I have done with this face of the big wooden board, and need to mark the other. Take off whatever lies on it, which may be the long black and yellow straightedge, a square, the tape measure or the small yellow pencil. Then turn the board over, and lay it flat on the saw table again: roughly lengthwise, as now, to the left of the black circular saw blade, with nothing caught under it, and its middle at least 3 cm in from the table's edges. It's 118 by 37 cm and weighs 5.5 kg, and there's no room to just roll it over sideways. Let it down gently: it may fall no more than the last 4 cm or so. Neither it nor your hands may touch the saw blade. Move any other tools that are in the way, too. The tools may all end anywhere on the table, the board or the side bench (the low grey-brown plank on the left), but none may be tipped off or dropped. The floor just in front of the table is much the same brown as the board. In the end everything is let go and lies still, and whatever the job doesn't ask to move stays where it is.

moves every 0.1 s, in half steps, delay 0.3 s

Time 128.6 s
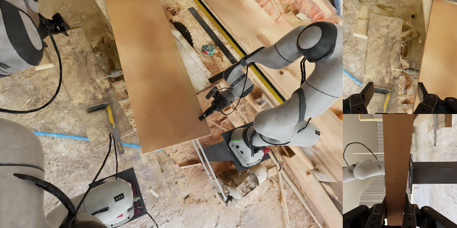C572 R572721309422502438503600500025e649601348 L423633353495590543585481550074e467573211

R513470424479494508490
R513468424479494508490
R513466424479494508490
R513464424479494508490
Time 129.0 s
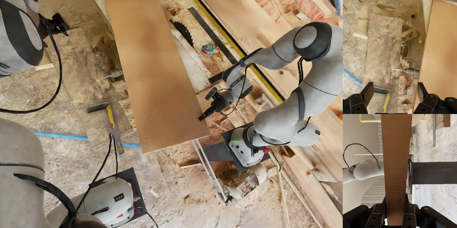C572 R572723309421501438502600499025e649604350 L423633353495590543585481550074e467573211

R513462424479494506490
R513460424479494506490
R513460424479494506490
R513458424479494506490
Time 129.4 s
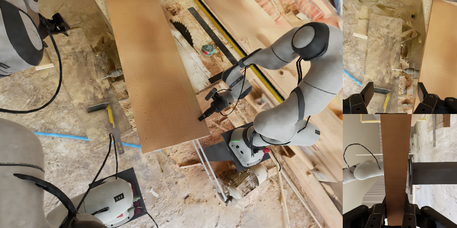C572 R572724309421500438502600498025e650606352 L423633353495590543585481550074e467573211

R513458424479494506490
R513458424479494506490
R513458424479494506490
R513458424479494506490
R513458424479494506490
R513458424479494506490
R513458424479494506490
R513458424479494506490
R513458424479494506490
R500500500500500500490
hold
R497488501
R497476495
R499468491
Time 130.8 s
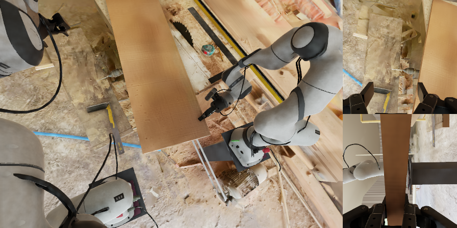C572 R572725310421501438502600499025e650606352 L423633353495590543585481550074e467573211

R498458487
R497448484
R495438482494500500490
R494432479492500500490
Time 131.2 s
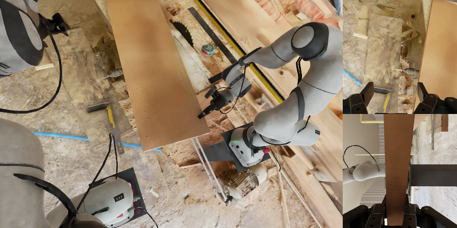C572 R572725313421501439501600501026e649606352 L423633353495590543585481550074e467573211

R493426475491500501490
R492422472491500501490
R491420470491500503490
R491418468488500505490
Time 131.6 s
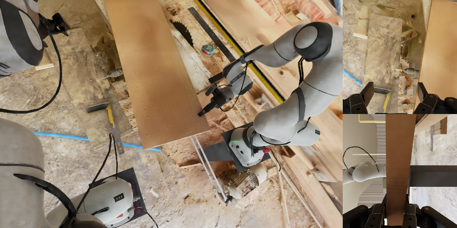C572 R571723316421504438503600502026e649603349 L423633353495590543585481550074e467573211

R492416466488500505490
R492424464487502507490
R495434463487502507490
R495442463487502507490
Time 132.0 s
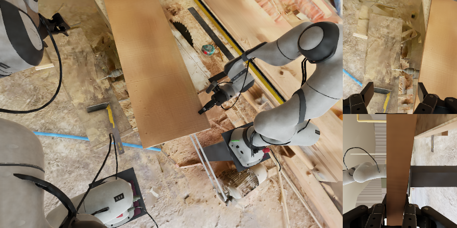C572 R571719318422505438504600503025e648598345 L423633353495590543585481550074e467573211

R495444463487502508490
R495446463487502508490
R495448463487502508490
R495448461487502508490
